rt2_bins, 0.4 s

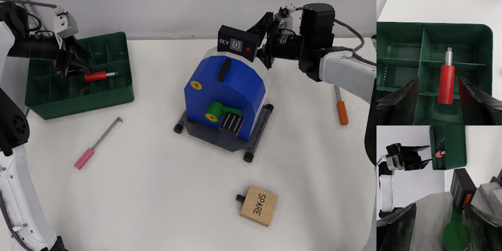R 513 -63 177, 38 89 -23, -3 -23 -97, 64. L 525 333 136, 34 -79 -51, -93 -34 -10, 49. Camera -3 6 703, 50 7 -86, 4 -100 -5

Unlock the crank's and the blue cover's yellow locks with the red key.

0 130 135 123 128 130 128 63 127 128 122 127 131 127 111
